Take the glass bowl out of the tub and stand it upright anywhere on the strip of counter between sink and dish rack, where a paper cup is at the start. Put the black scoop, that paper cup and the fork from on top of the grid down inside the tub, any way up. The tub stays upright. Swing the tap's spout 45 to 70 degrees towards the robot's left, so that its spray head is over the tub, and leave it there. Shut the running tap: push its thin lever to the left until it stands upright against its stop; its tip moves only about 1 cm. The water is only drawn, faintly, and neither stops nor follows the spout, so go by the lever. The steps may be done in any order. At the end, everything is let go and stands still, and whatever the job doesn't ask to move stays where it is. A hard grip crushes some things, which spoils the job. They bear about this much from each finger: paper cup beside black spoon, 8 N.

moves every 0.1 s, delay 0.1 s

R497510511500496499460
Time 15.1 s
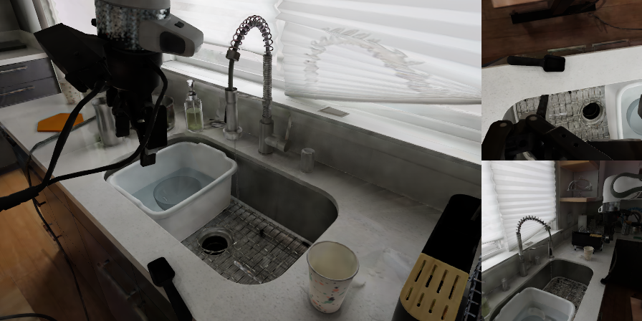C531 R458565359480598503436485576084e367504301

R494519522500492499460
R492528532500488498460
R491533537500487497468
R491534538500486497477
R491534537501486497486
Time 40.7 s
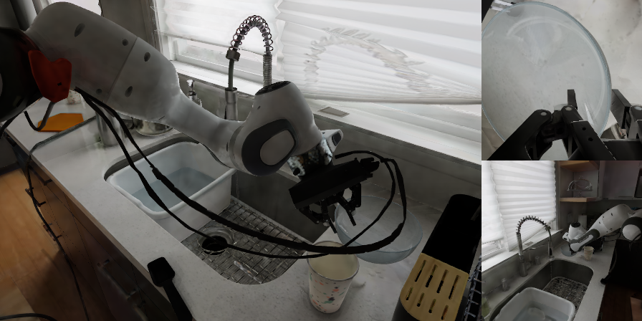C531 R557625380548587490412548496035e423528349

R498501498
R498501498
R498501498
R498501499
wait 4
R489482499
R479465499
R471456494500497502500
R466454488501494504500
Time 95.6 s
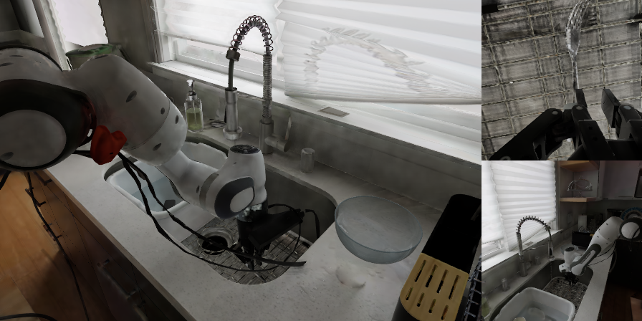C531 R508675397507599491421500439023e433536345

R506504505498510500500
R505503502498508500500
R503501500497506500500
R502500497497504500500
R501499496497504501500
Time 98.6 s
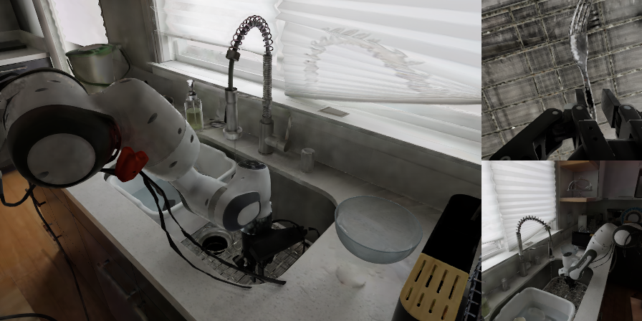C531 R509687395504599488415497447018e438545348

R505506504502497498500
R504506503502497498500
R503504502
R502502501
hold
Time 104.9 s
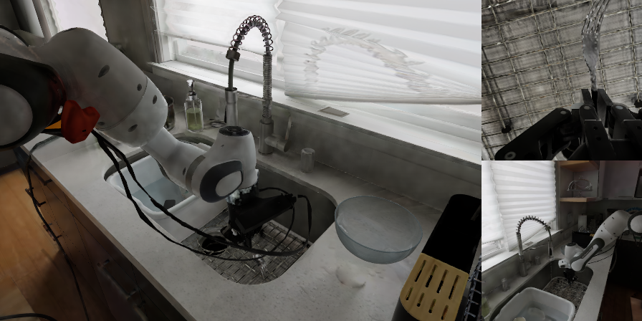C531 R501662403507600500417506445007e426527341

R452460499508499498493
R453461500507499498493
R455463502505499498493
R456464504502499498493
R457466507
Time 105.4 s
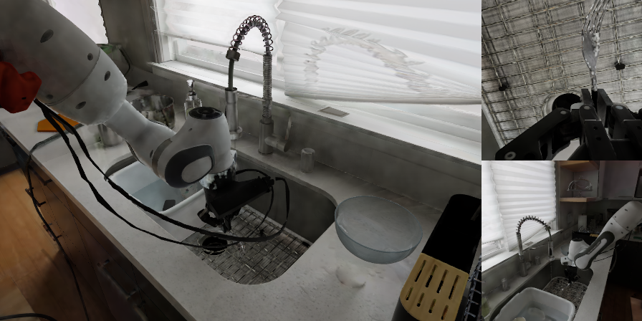C531 R487649407508599509418512445007e414516337

R458468510
R458470513
R458472515
R459475518498501500493
R460477520
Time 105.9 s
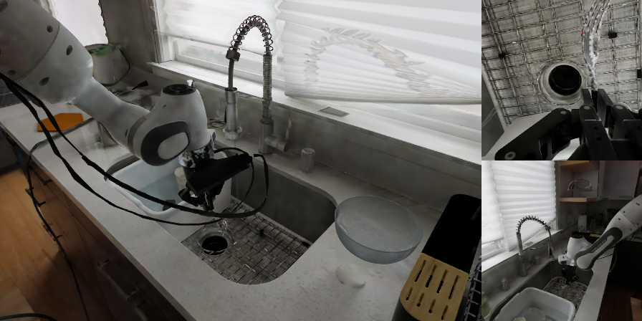C531 R476639416509599512419514443007e404511336

R461481521
R463483523
R464484525497502500493
R467485527497501500493
R469487528497501500493
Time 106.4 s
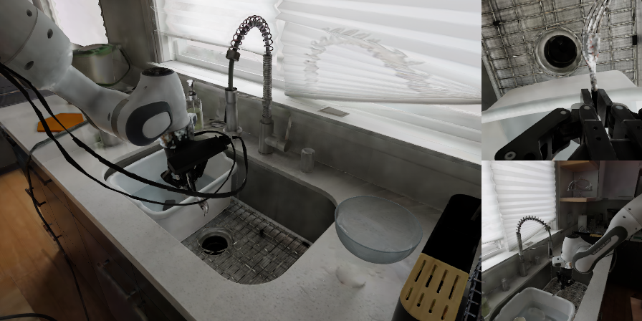C531 R463633428509599512419514442007e398510338

R470489528497501499493
R471493530497501499493
R472496531497501499493
R472501533497502500493
R473503534497502500493
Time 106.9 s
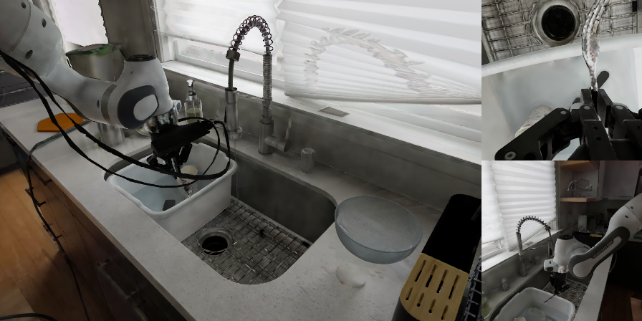C531 R451630441509599513420515442007e397510341

R474507535497502500493
R475509536497501500493
R478513536497501499493
R480516537497501499493
R485523535496501500493
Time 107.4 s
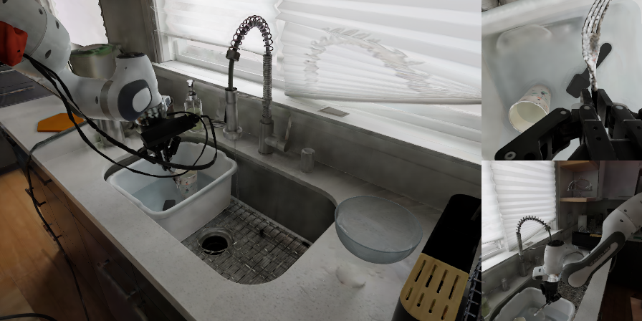C531 R441632455508599512420514441007e400514347

R490529534496501501493
R499536529495500501493
R505542526494500502493
R512545520493500502493
R516546516493500502493
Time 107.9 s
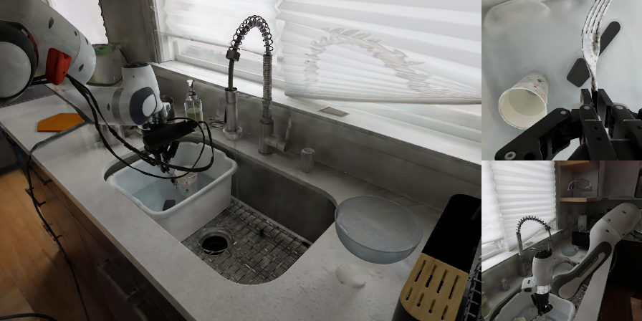C531 R437643466505599510421510440007e407523358

R519546513494499502493
R520545511494498502493
R520545510494497501493
R519545509494497501493
R515543508494497501493
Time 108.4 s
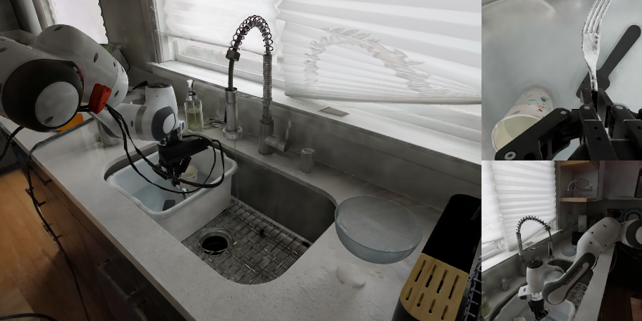C531 R443660469500600505421503439007e415536367

R512541507495497500493
R509537506496498499493
R507534504497498498493
R505530503497498498493
R504526503498498498493
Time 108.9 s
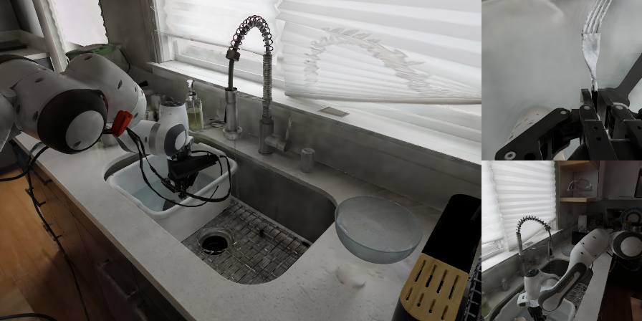C531 R446675471497600501421499439007e420547372

R503521503499498497493
R503514504499498497493
R503511504500498497493
R503509504500499497493
R504509503500499497493
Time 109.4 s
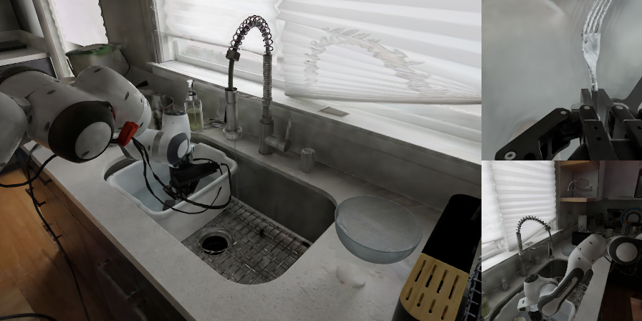C531 R446682471497600499421497438007e420552375

R504510503500499497493
R503511503501498497493
R503508503501498496493
R502507503501498496493
R502505503500499497493
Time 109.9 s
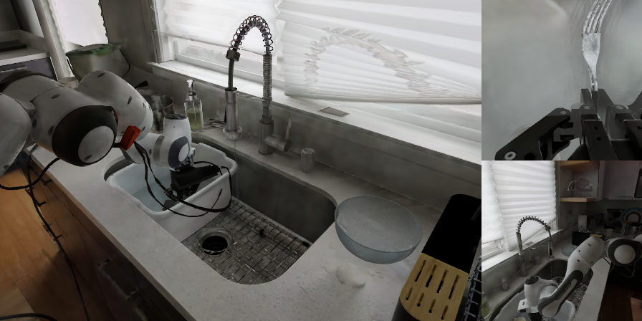C531 R446685471497600500421497438007e421554376

R502504503500499497493
R503503503500499497493
R503502502500499497518
R502501502500499497518
R502501502500499497518
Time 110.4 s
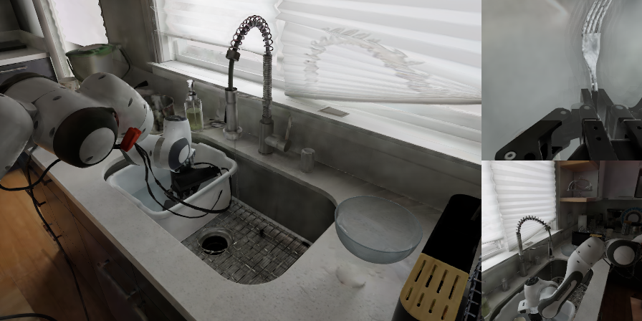C531 R446686471497600500421497438011e421555376

R502501502500499497510
R501501501
hold
hold
hold
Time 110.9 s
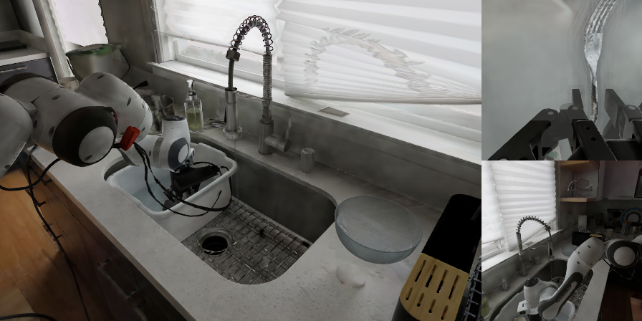C531 R446686472499600500423499437025e420555377

hold
hold
hold
hold
hold
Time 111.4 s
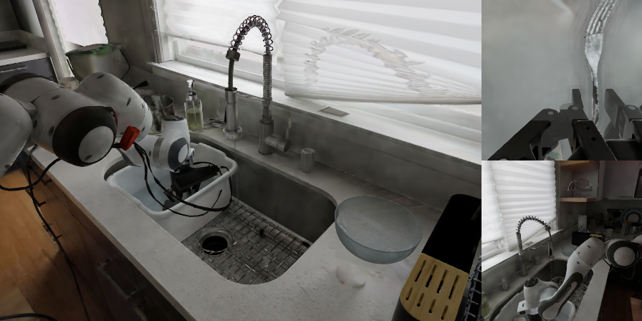C531 R447686472500600500422500438025e420554376

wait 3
R500478497
R500457494
R499440483503500503487
R497429469505500506487
R495434457505499508489
R494443450506498508500
R492452449506498507500
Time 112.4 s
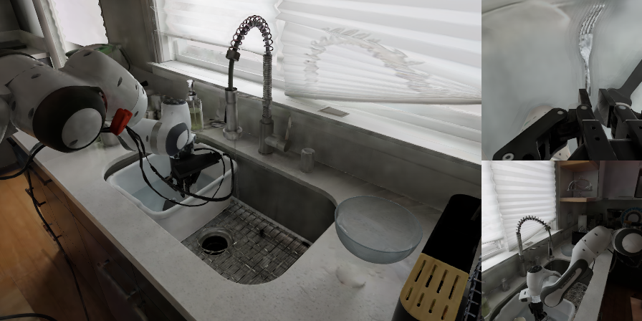C531 R449668469497600506421501439012e421543368

R490458451507498507500
R489459453507498507500
R490459455507498507500
R491458456507498506500
R492457457508498506500
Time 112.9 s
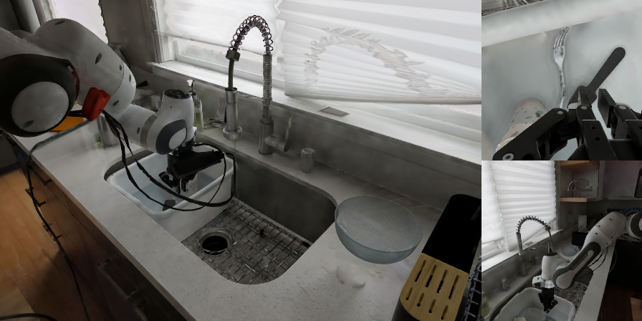C531 R449654455488598515420499439012e420528352

R494457457508497505500
R496458457508497505500
R499458458508498505500
R501459460508498505500
R503459461507497506500
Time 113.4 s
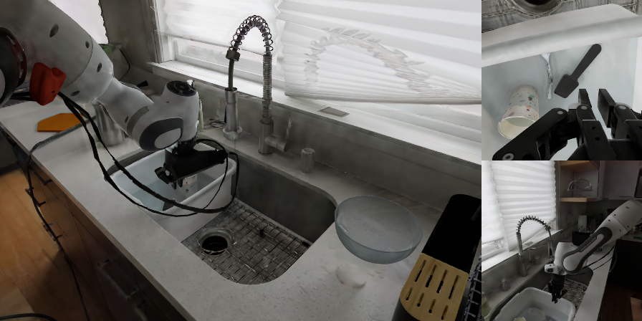C531 R450640443480595526420500440012e414517339

R504458461507497506500
R506458464507496506500
R508457467507496505500
R511458470505496504500
R513459473505496504500
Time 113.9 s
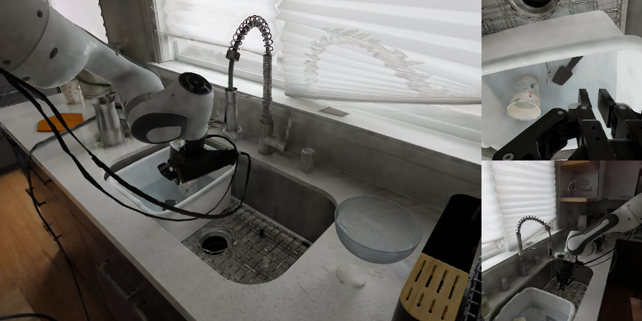C531 R456627431474590534420500440012e404510331

R516459478504496504500
R520457482505496504500
R524457486506497504500
R527458488507497505500
R529460491507496505500
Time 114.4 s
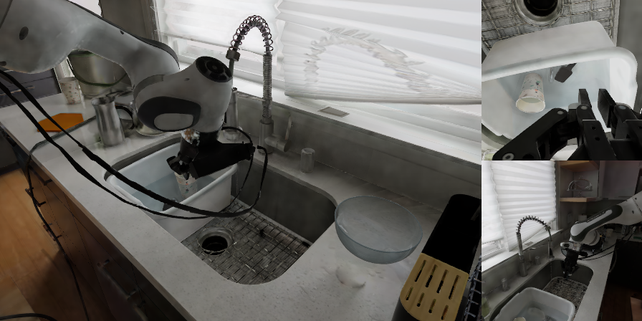C531 R466616421473589537420500441012e400508329

R531461493507496505500
R533463496507496505500
R535465498507495506500
R536466499507495506500
R538467500507495507500
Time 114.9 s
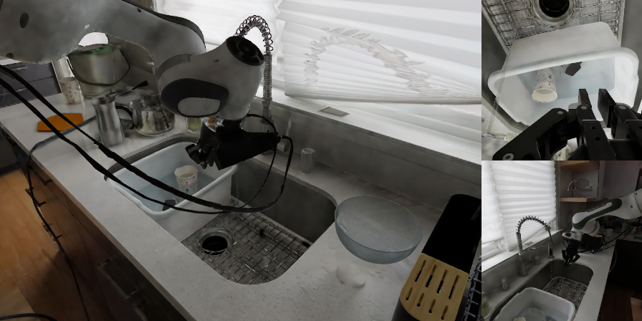C531 R479605417471587541419500442012e404509327

R539467502508495507500
R540466504508495507500
R539466509506496506500
R539466514505496506500
R534469526504497505500
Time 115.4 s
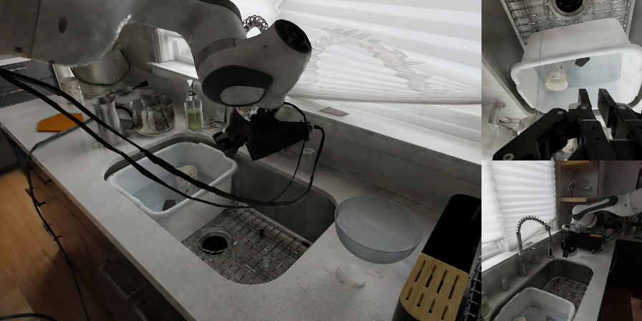C531 R494595416467583545420501440012e416515324

R529472536504497505500
R522477543504496505500
R517480546504496505500
R505484539503497505500
R496488530503497504500
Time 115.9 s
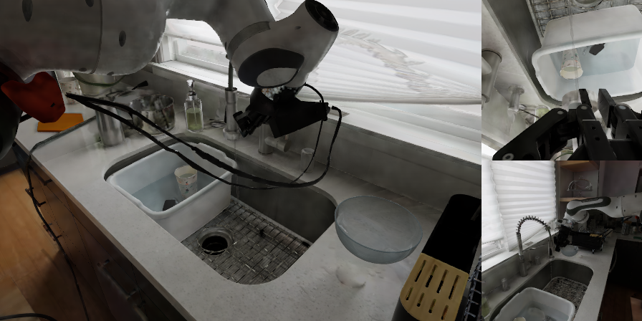C531 R503588429465581547420501440012e428524328

R489490518502498503500
R486490511501498502500
R484489508
R483489508502500501500
R477490510502502501500
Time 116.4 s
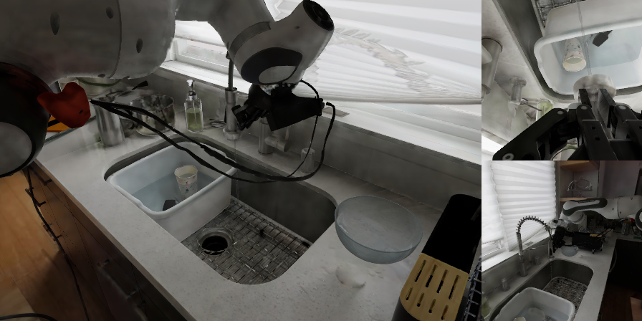C531 R501588435463580548420499440012e430526331

R472490512502504501500
R466491516501506501500
R460491519501507501500
R457491522501509500500
R456492524501509500500
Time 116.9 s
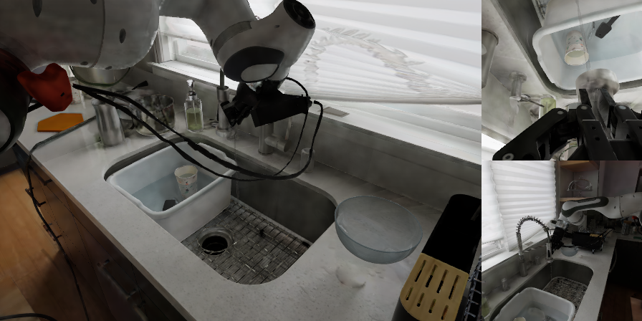C531 R494587441466579550417499445012e425522331

R457493525501510500500
R458494526501510500500
R461494527501510500500
R463494528501510500500
R465494530501510500500
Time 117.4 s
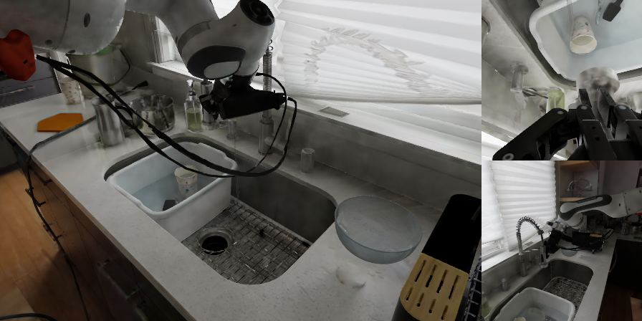C531 R483587451473580554410499456012e416516333

R467494532501510501500
R469494534501509501500
R471494535502509501500
R477494525502506501500
R480494524501506501500
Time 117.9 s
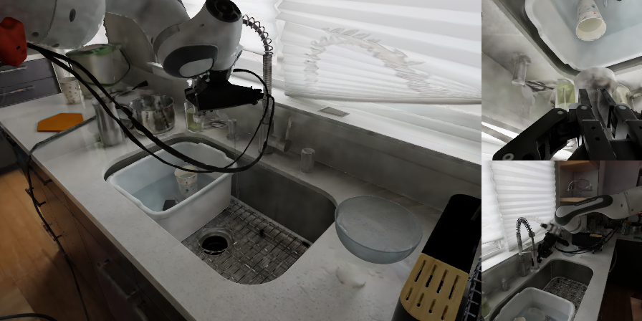C531 R474587463480580557405500468012e411514336

R483494522501506501500
R485494522501505500500
R488495517501503500500
R490496516501503500500
R492497514
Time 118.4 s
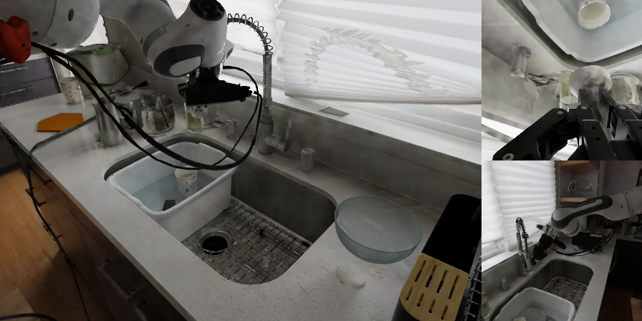C531 R470586469484579559403499475012e409514338

R493497514500502500500
R494497515500502500500
R494497516501502500500
R494497517
R494497517501502500500
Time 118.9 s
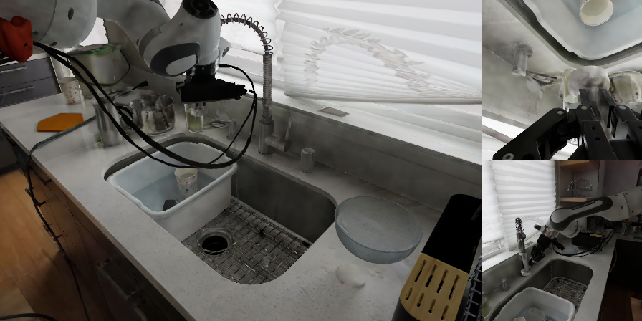C531 R469586472487580559402500479012e409514339

R495497514
R496496512
R498496509
R499495508
R500495507
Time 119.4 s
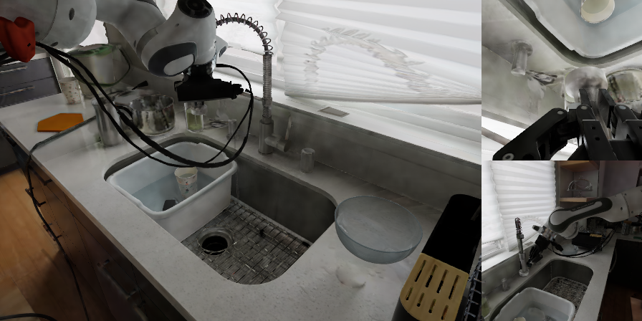C531 R468586474488580559402500481012e409514340

R500495507
R500495507
R500496506
R500497504
R501498502
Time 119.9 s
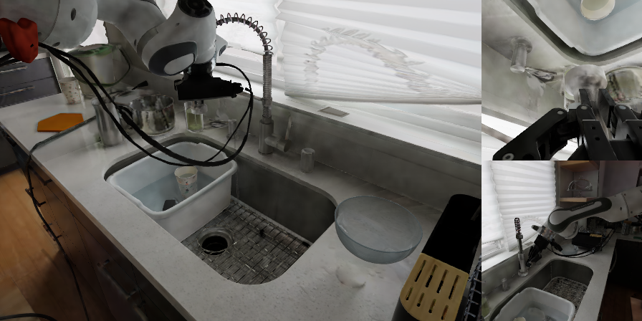C531 R467586476488579560402500480012e409515341

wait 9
R499501498
R499501499
R499501499
R499501499
R499501499
R499501499
R499501499
R502501484500499500488
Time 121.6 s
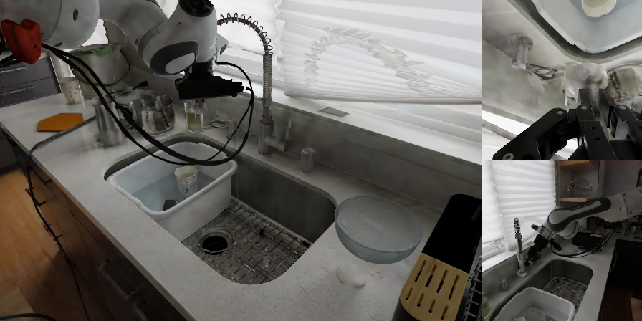C531 R468585477488579560402500480012e409515341

R505502470500500500488
R516503462500505500490
R524504458500511500500
R531505463500513500500
R536506470501513499500
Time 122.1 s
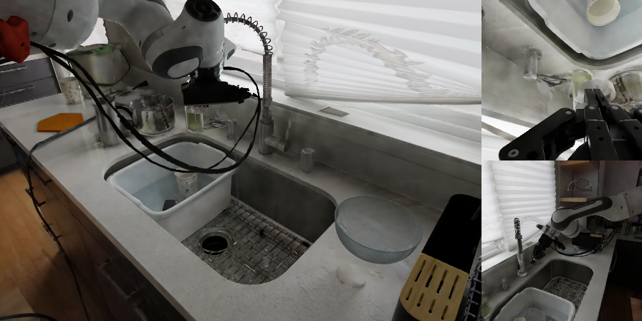C531 R474586469490579560401498485000e409514338

R540508479501514498500
R543509484501515499500
R544509489502516499500
R546511493502517499500
R548511497502516499500
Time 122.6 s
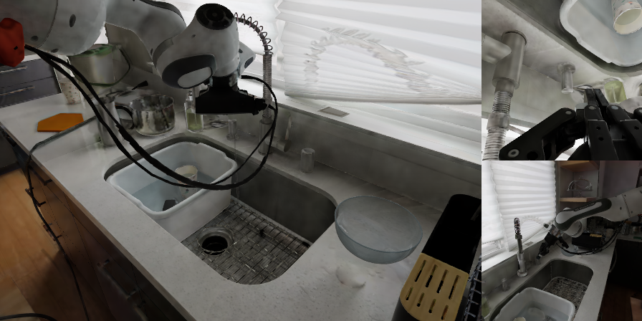C531 R490589461500579561400499502000e410514337

R549510500502516499500
R551508502502515499500
R552507504502514500500
R553507504503514500500
R554507505503515499500
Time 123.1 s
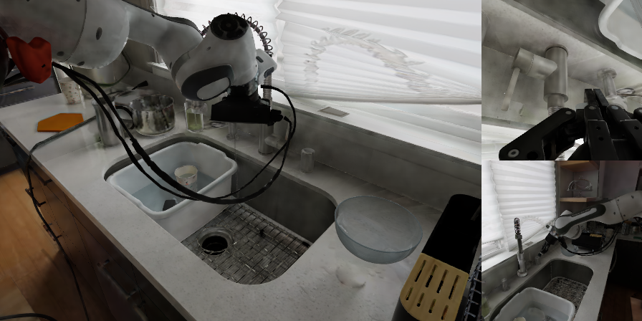C531 R506593458511580559402500519000e416518339

R555508506503516499500
R554509507503516499500
R554509508503515499500
R554509509503514499500
R554510511503514499500
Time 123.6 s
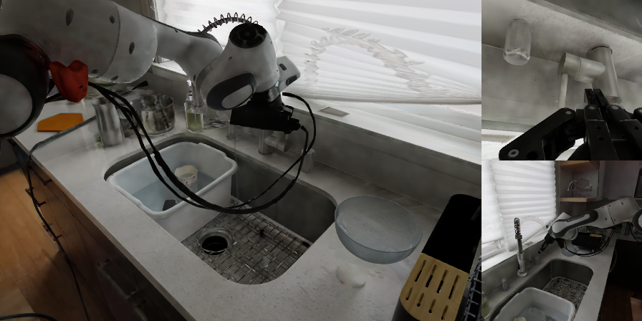C531 R524598457522580557407500537000e423526344

R555511513503514498500
R552515520504516498500
R550517526504518498500
R537518533504517498500
R525516537504515498500
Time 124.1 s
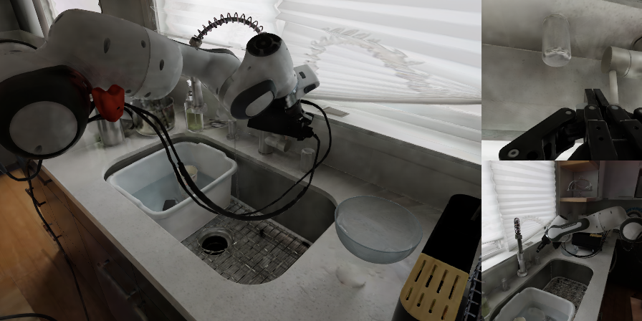C531 R540603459532579552415500553000e430536352

R516509531503510497500
R508503526503506497500
R503498519503504498500
R503495512503503498500
R502495509503502498500
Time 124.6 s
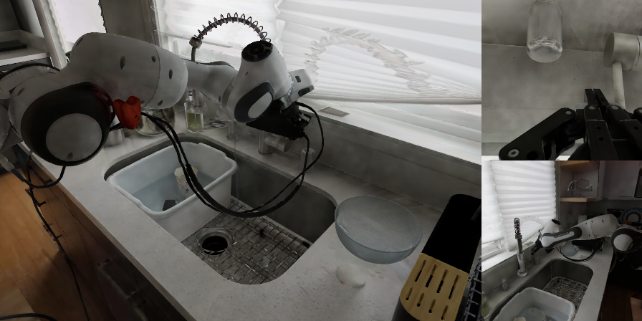C531 R542608469537579549420500560000e430545360

R501497508502502498500
R502498506502502499500
R501498506502502499500
R500498507502502499500
R499498507502502499500
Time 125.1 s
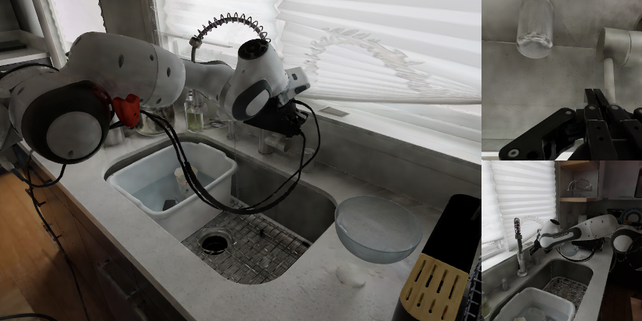C531 R540607471538579549421500561000e430545361

R497499509502502499500
R495499511503501499500
R495499511503501499500
R497499509503501499500
R498499506
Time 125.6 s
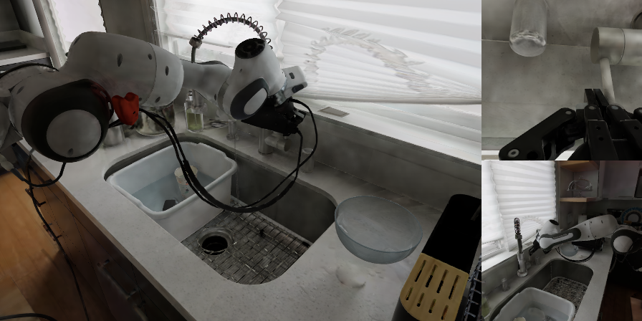C531 R539607473538578549421501561000e429545362

R498499506
R498499506
R498499506
R498499506
R498500505
R497501504
R496501504
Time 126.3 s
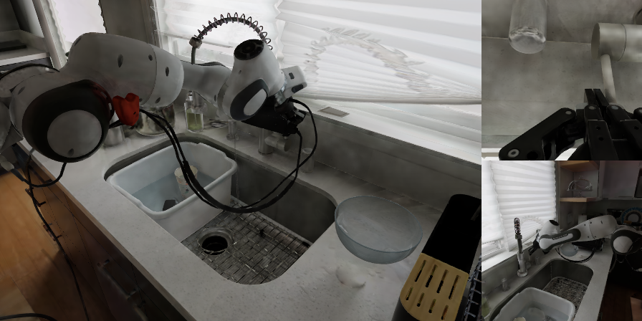C531 R540606474540577550422500562000e429545362

R496501503
R496501503
R495501503
R505500493
R514500483
R512492473
R509484463
R499477457499499501540
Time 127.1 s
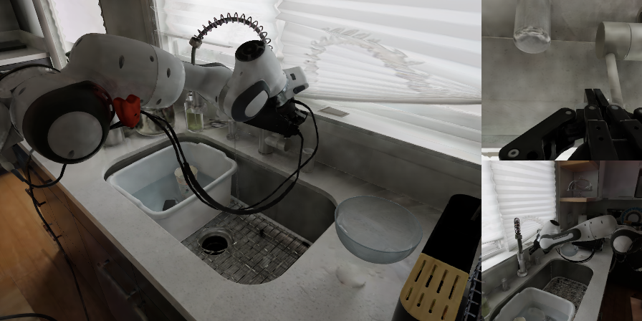C531 R542606472540577550422500563000e429544361

R488471455499498501540
R479469454499498501540
R473470453498498501540
R470474451498498501540
R469476450498498501540
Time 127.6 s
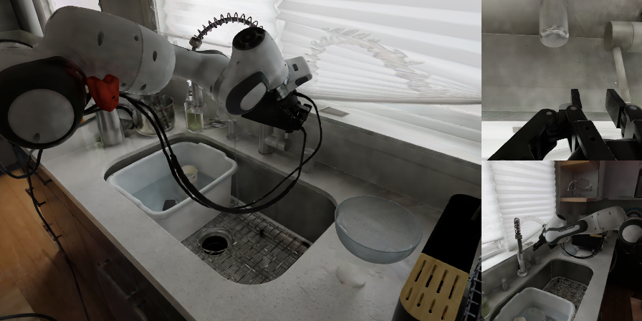C531 R540596462541576551422499563032e426534354

R469477449498498501540
R470478449498499501539
R477484459498499500531
R483491469498499500522
R490497478498498500514
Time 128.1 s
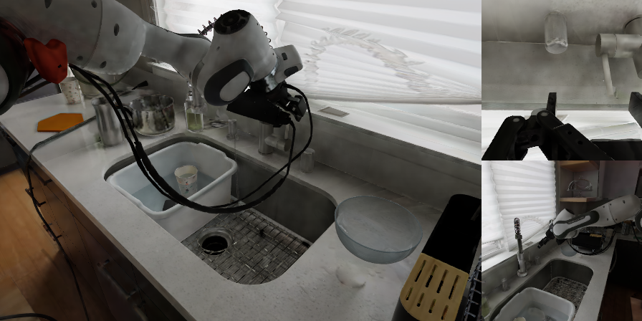C531 R531588450540577550422499563074e417522345

R495501484499498500505
R499501486
R501500487
R501498488
R500497492
